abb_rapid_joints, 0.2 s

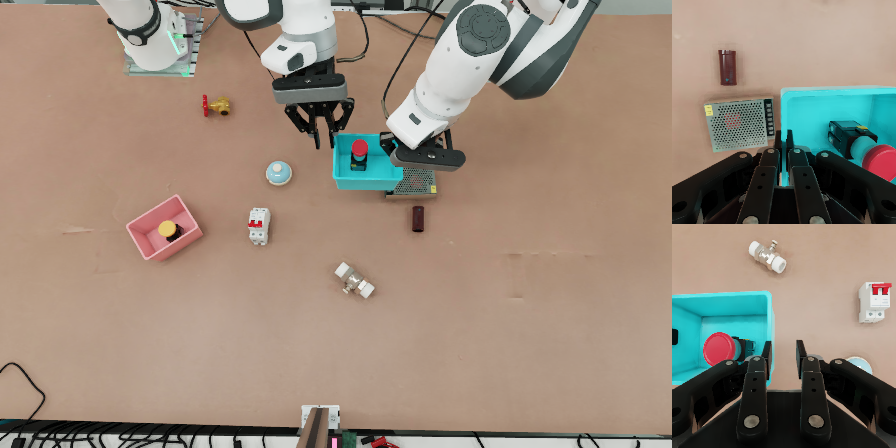R joints 22 15 34 -113 -42 140 85, 433 1 251, 45 12 -89, -1 -99 -14, 27. L joints -14 7 -22 -121 -5 132 -33, 457 160 219, 1 -14 -99, -2 -99 14, 6. Camera 837 29 936, -31 0 -95, -1 100 0
T_ROB_R: MoveAbsJ [22.4,15.2,34.2,-112.8,-41.8,140.0,85.0], vmax, fine, tool0;
T_ROB_R: g_MoveTo 26.9;
T_ROB_L: MoveAbsJ [-13.7,7.1,-22.5,-120.8,-5.4,131.9,-32.9], vmax, fine, tool0;
T_ROB_L: g_MoveTo 6.1;

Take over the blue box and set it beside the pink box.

T_ROB_R: MoveAbsJ [22.8,15.1,33.9,-112.4,-42.8,140.4,86.4], vmax, fine, tool0;
T_ROB_L: MoveAbsJ [-14.2,9.5,-22.3,-119.4,-5.2,132.2,-33.2], vmax, fine, tool0;
T_ROB_L: g_MoveTo 0.0;
